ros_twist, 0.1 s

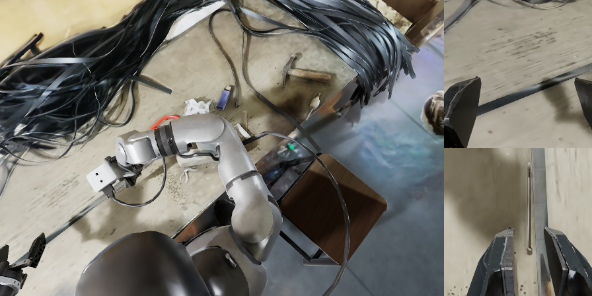R 290 40 41, 1 47 -89, 100 -2 -1, 24. L 290 276 116, 71 -33 -62, -36 -93 9, 80. Camera 49 -93 711, 22 -18 -96, -63 -77 0

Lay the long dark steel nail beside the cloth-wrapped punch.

right_twist: {linear: {x: -0.009, y: -0.002, z: -0.034}, angular: {x: 0.01, y: 0.03, z: 0.06}}
right_gripper: {position: 0.024}
left_twist: {linear: {x: 0.000, y: 0.000, z: 0.000}, angular: {x: 0.00, y: 0.00, z: 0.00}}
left_gripper: {position: 0.080}
